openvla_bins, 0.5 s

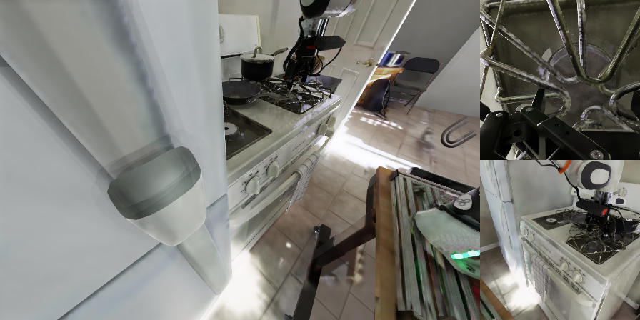R 245 -322 657, -2 72 70, -80 41 -45, 88. Camera 276, 2 -72 -70

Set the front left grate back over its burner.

128 128 128 128 128 128 255
